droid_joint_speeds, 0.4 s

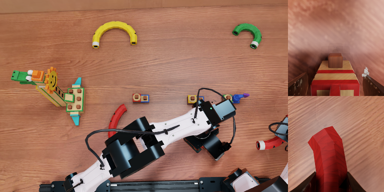R joints -53 67 36 -31 -8 -16, 182 -450 101, 40 -29 -87, -57 -82 1, 29. L joints -64 132 99 -55 15 75, 156 -171 24, -20 -15 -97, -64 77 1, 59. Camera 19 24 908, 34 1 -94, -2 -100 -1

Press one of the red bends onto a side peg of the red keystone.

[0.00, 0.00, 0.00, 0.00, 0.00, 0.00, 1.00, -0.01, 0.01, -0.01, 0.05, 0.00, 0.00, 0.35]
